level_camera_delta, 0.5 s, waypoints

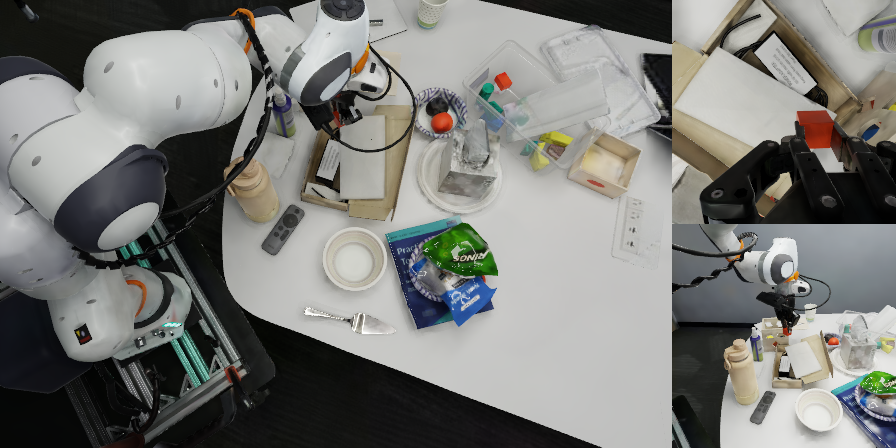R 14 877 511, 0 100 3, -51 -3 86, 28. Camera 1076, 0 96 28, 100 0 0

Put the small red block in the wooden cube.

R486504676496497501472
